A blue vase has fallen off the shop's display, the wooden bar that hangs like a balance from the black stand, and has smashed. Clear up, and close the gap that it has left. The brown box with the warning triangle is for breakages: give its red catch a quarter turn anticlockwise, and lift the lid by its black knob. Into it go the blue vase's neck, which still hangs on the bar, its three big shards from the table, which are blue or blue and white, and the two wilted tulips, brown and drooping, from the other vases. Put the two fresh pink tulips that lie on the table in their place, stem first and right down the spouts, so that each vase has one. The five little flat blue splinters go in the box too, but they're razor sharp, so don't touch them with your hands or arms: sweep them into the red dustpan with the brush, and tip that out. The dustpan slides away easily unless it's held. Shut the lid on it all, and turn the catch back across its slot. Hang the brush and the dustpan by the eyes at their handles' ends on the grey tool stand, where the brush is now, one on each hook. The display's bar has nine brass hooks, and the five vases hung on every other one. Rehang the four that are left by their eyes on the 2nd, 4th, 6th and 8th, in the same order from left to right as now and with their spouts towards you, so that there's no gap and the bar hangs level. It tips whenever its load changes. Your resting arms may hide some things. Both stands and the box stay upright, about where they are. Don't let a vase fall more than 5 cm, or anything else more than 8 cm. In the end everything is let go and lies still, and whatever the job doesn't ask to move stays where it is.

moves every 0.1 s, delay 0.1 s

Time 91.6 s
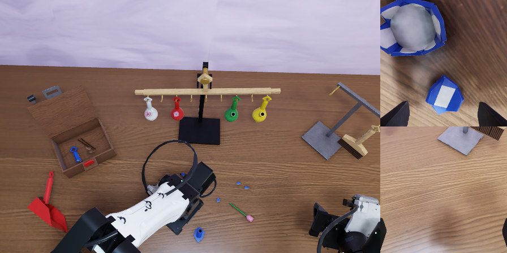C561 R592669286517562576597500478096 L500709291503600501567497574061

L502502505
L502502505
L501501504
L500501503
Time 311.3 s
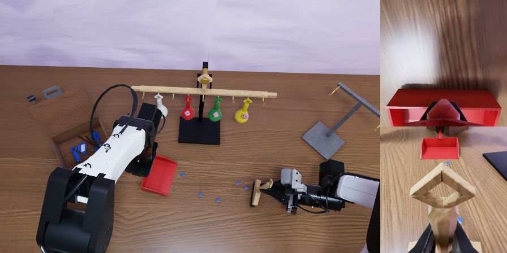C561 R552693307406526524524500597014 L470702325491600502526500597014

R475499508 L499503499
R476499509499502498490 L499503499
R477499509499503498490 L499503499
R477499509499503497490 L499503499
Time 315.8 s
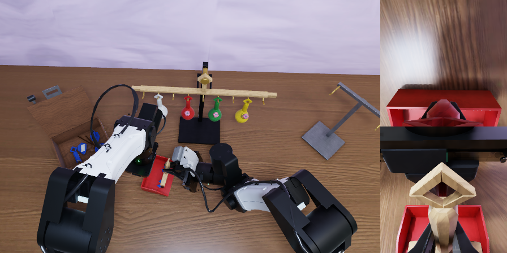C561 R486692322407529524525500597014 L470702325490599503526500597014

L499503499
L500503499
L500503499
L499503499
R500491499 L499503499
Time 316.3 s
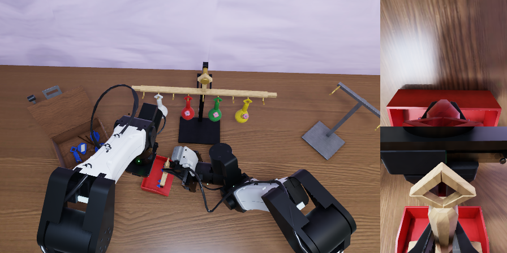C561 R486692322407528524525500597014 L470702325490599503526500597014

R501482498 L499503499
R514477496500502500490 L499503499
R528474495500503500490 L500503499
R541475493501504501490 L499503499
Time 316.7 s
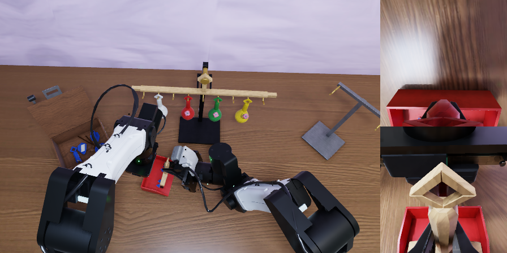C561 R488691320408531524526502597014 L470702325490599503526500597014

R548478494502504502490 L500503499
R548476494504503503490 L499503499
R544472491507502504490 L499503499
R542471490508501504490 L499503499
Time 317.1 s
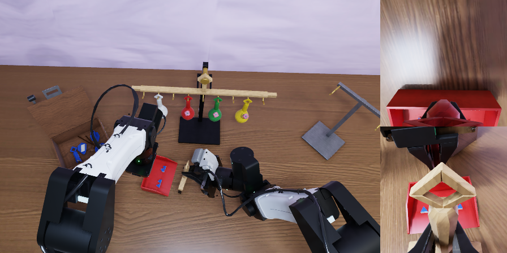C561 R504691318411534530535507594014 L470702325490599503526500597014

R542472489509500504490 L500503499
R543473490509500504490 L499503499
R543473489510499503490 L499503499
R542474487509499503490 L499503499
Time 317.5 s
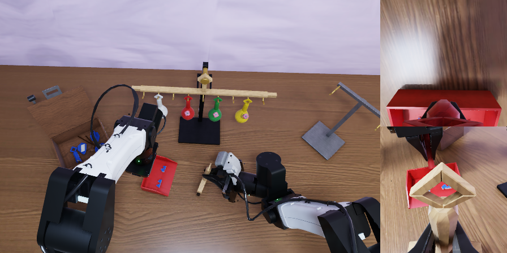C561 R518688315413534536540507591014 L470702325490599503526500597014

R541475486509498503490 L500503499
R541478485509498503490 L500503499
R541480484508498502490 L500503499
R540482482508498502490 L499503499
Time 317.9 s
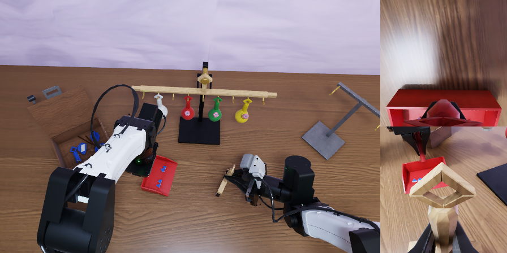C561 R533685313415532541546506589014 L470702325490599503526500597014

R540482481508497502490 L499503499
R539483480507497502490 L499503499
R538484480506497502490 L500503499
R534484480506496502490 L500503499
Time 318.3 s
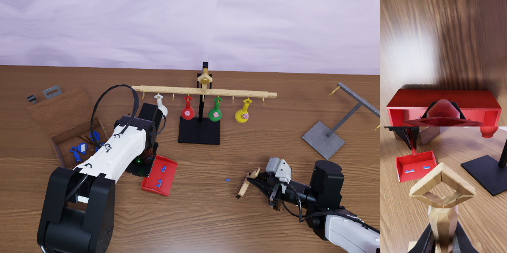C561 R548684310417532546550505586014 L470702325490599503526500597014

R528483483507496502490 L500503499
R522481485508495502490 L500503499
R513482486508495502490 L499503499
R510481488508495502490 L500503499
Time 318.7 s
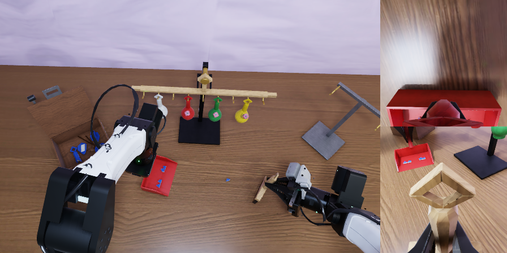C561 R558683307418533547552506585014 L470702325490599503526500597014

R508481490508496503490 L499503499
R509481492509497503490 L499503499
R508482493508497503490 L499503499
R507483494508497503490 L500503499
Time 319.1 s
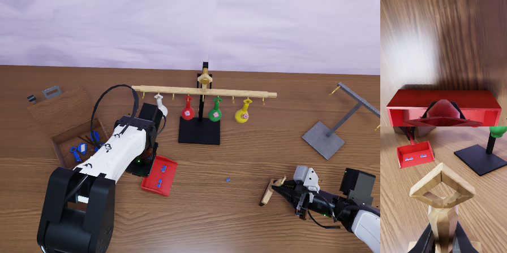C561 R561682305418534547551505586014 L470702325490599503526500597014

R507483495507497504490 L500503499
R507484495507498504490 L500503499
R507484495507498504490 L499503499
R504483496507498504490 L499503499
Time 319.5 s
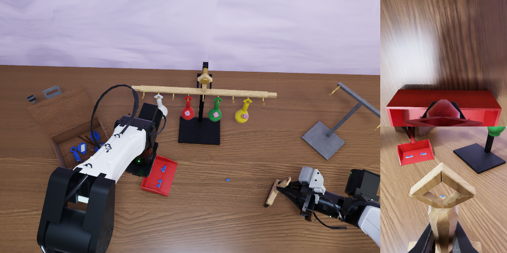C561 R564682304418534546551504586014 L470702325490599503526500597014

R501483497507498504490 L500503499
R499483498507499505490 L500503499
R499484499507499505490 L500503499
R499484500507500505490 L499503499
